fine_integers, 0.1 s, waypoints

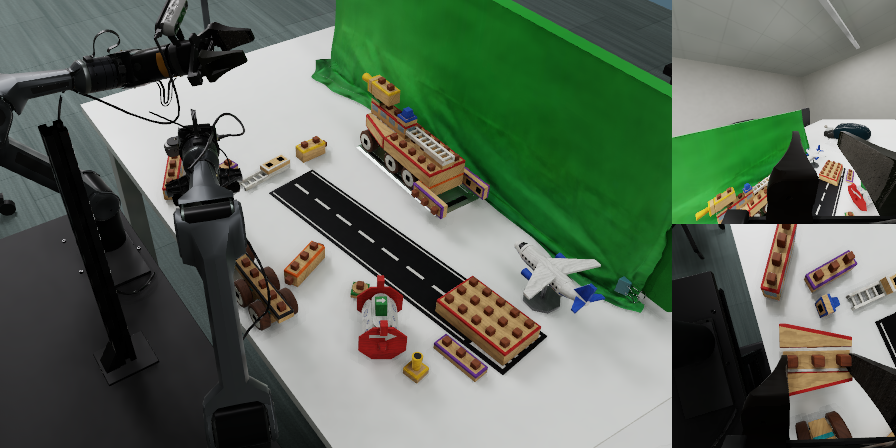R 191 223 72, 11 37 -92, 97 -25 2, 77. L 274 164 412, 69 -66 29, -65 -75 -16, 52. Camera -192 -832 994, 41 62 -67, 84 -55 0
19096,22319,7204,-22700,-17688,-4685,7702,27374,16410,41190,14599,-7324,21043,5232

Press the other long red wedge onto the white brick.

18995,22128,6661,-22784,-17702,-4451,3518,27365,16387,41175,14748,-7266,20960,5324
